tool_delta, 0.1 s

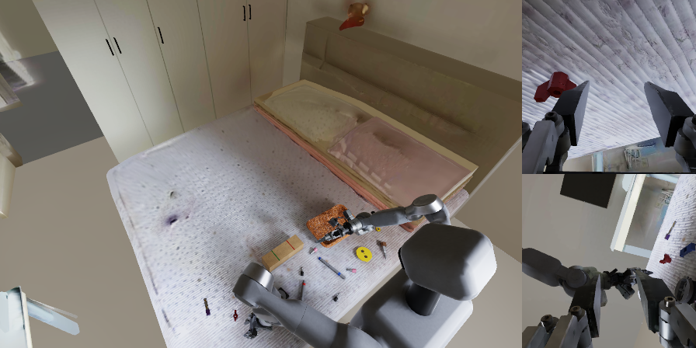R 294 1237 704, -90 -4 -44, -21 91 35, 33. L -75 1430 351, -45 89 0, -6 -3 -100, 48. Camera 1495, 0 73 69, 100 0 0

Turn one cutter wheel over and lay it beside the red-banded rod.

R500500500500500500501 L511526491497505492501
